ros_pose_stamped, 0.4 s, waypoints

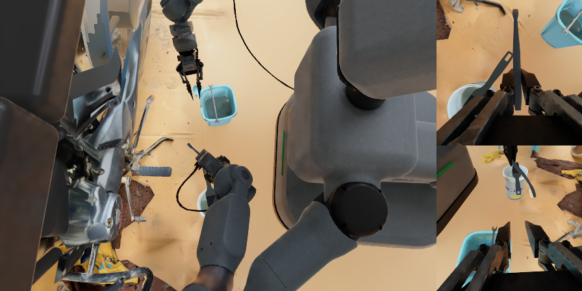R 355 -167 276, -22 77 -59, 95 30 3, 23. L 286 62 248, 23 -31 -92, -60 -79 12, 10. Camera 253 251 1383, 1 -22 -98, -100 -7 0
right_pose: {position: {x: 0.3550, y: -0.1667, z: 0.2763}, orientation: {x: -0.525, y: -0.722, z: -0.276, w: 0.357}}
right_gripper: {position: 0.0230}
left_pose: {position: {x: 0.2864, y: 0.0617, z: 0.2478}, orientation: {x: 0.933, y: -0.301, z: 0.161, w: 0.114}}
left_gripper: {position: 0.0104}

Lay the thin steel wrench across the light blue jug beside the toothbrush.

right_pose: {position: {x: 0.3610, y: -0.1550, z: 0.2909}, orientation: {x: -0.516, y: -0.721, z: -0.283, w: 0.365}}
right_gripper: {position: 0.0235}
left_pose: {position: {x: 0.2718, y: -0.0381, z: 0.2258}, orientation: {x: 0.856, y: -0.442, z: 0.217, w: 0.158}}
left_gripper: {position: 0.0000}
